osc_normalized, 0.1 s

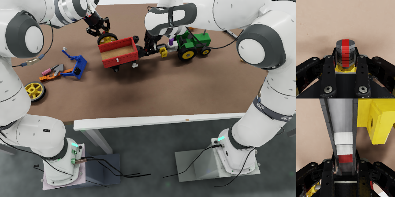R 459 -14 69, -7 33 -94, -98 -19 0, 34. L 592 205 61, 0 -35 -94, 23 -91 34, 33. Camera -235 17 914, 44 -3 -90, -6 -100 0

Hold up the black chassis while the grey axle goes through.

[0.000, 0.000, 0.000, 0.000, 0.000, 0.000, 0.99, -0.045, -0.013, 0.003, 0.048, 0.013, -0.003, 0.99]
